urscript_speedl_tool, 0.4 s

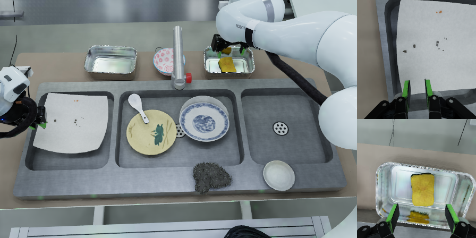R 199 794 698, 0 100 5, 99 0 17, 76. L -404 753 387, 13 98 15, 99 -14 7, 25. Camera 878, 1 88 48, 100 -2 0

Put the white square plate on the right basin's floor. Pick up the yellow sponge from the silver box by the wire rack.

speedl(in_tool([0.000, 0.000, 0.000, 0.00, 0.00, 0.00]), a=5) # right
rq_move(14) # right
speedl(in_tool([-0.095, -0.090, 0.016, -0.36, -0.28, -0.66]), a=5) # left
rq_move(176) # left
